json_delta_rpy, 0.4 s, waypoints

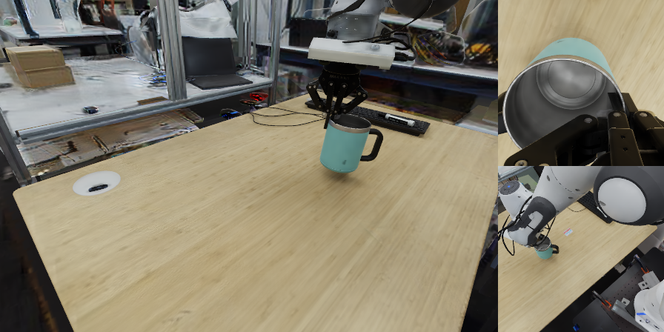R 580 206 134, 3 2 -100, 91 41 3, 5. Camera 314 746 360, 59 -62 -52, -71 -70 3

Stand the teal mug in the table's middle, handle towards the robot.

{"arm": {"position": {"x": 62.6, "y": -52.2, "z": -9.2}, "rotation": {"roll": -0.7, "pitch": 1.6, "yaw": -35.0}, "grip": 0.00}}
